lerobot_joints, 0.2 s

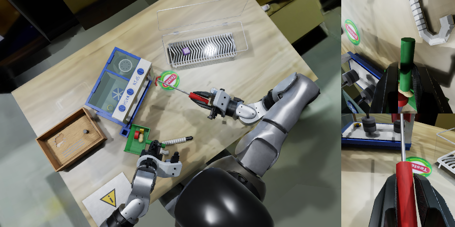R joints -14 -91 89 -21 36 -60 -44, 204 -196 78, 93 30 -24, 32 -95 5, 17. L joints -58 57 -68 -51 31 28 -59, 197 -3 72, 28 -52 -81, -34 73 -59, 13. Camera 149 -13 835, 10 -12 -99, -76 -65 0
{"right_j1.pos": -14.0, "right_j2.pos": -91.0, "right_j3.pos": 88.8, "right_j4.pos": -20.7, "right_j5.pos": 35.6, "right_j6.pos": -60.3, "right_j7.pos": -43.5, "right_grip.pos": 20, "left_j1.pos": -57.8, "left_j2.pos": 57.1, "left_j3.pos": -67.7, "left_j4.pos": -51.3, "left_j5.pos": 30.9, "left_j6.pos": 27.9, "left_j7.pos": -59.5, "left_grip.pos": 15}

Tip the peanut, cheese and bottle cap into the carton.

{"right_j1.pos": -14.0, "right_j2.pos": -91.0, "right_j3.pos": 88.8, "right_j4.pos": -20.7, "right_j5.pos": 35.6, "right_j6.pos": -60.3, "right_j7.pos": -43.5, "right_grip.pos": 0, "left_j1.pos": -56.8, "left_j2.pos": 65.0, "left_j3.pos": -60.8, "left_j4.pos": -52.2, "left_j5.pos": 22.9, "left_j6.pos": 26.6, "left_j7.pos": -58.5, "left_grip.pos": 0}
